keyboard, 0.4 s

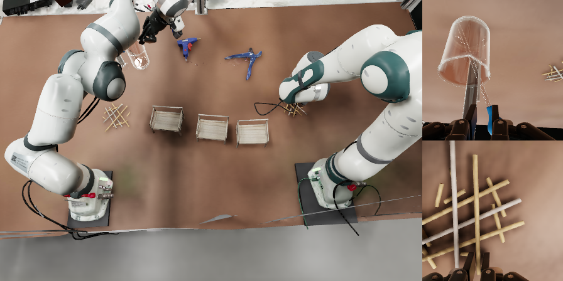R 365 1125 622, -6 100 6, -73 -1 -69, 12. L -310 934 818, -70 70 -15, 21 0 -98, 20. Camera 1145, 0 94 34, 100 0 0

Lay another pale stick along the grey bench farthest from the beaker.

R> r14 x11 L> d75 r5 s53 i2 e10 l14
